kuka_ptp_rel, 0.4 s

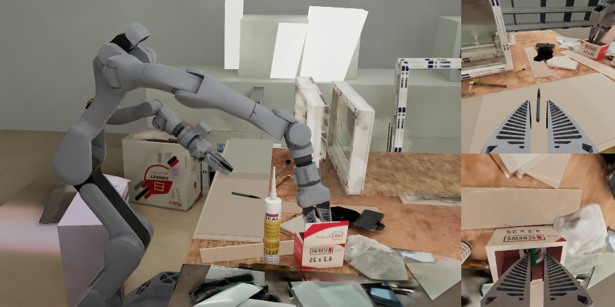R joints 47 -36 -133 -52 15 -1 49, 695 -423 79, 28 -19 -94, 94 27 22, 23. L joints 99 9 33 -157 15 53 10, 353 23 111, 80 -23 -56, -28 -96 -1, 31. Camera 544 -1768 840, -9 93 -34, 100 10 0

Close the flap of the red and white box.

R: PTP_REL {A1 2.85, A2 -1.18, A3 -0.29, A4 -2.56, A5 -0.20, A6 -0.49, A7 1.55}
R: GRIP(23.6)
L: GRIP(32.1)
